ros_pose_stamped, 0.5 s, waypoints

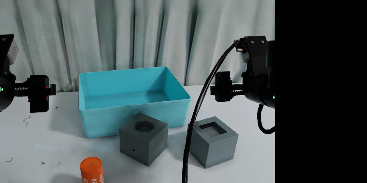R 411 -219 218, 95 5 -32, -5 100 -1, 67. L 336 225 234, 82 -4 -58, 3 100 -2, 68. Camera -83 39 470, 88 -7 -48, -8 -100 0
right_pose: {position: {x: 0.4107, y: -0.2190, z: 0.2175}, orientation: {x: -0.022, y: 0.813, z: 0.012, w: 0.582}}
right_gripper: {position: 0.0672}
left_pose: {position: {x: 0.3360, y: 0.2253, z: 0.2344}, orientation: {x: 0.008, y: 0.888, z: -0.016, w: 0.459}}
left_gripper: {position: 0.0685}

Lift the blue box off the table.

right_pose: {position: {x: 0.4705, y: -0.2053, z: 0.1972}, orientation: {x: -0.027, y: 0.850, z: 0.029, w: 0.526}}
right_gripper: {position: 0.0496}
left_pose: {position: {x: 0.3678, y: 0.2103, z: 0.2430}, orientation: {x: 0.026, y: 0.924, z: -0.031, w: 0.379}}
left_gripper: {position: 0.0541}
